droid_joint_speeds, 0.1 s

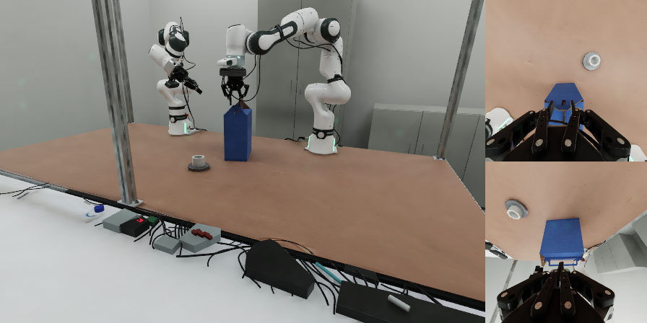R joints 30 -20 5 -141 64 125 75, 313 -111 354, -17 75 -64, -97 -23 -1, 0. L joints -13 -2 -31 -115 -2 112 -61, 392 151 312, -2 -2 -100, 32 -95 1, 42. Camera 1665 804 487, -85 -41 -32, -43 90 0

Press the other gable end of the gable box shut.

[0.00, -0.02, 0.03, -0.04, 0.02, 0.06, 0.10, 1.00, 0.00, -0.01, 0.00, -0.01, -0.02, 0.00, -0.02, 0.52]
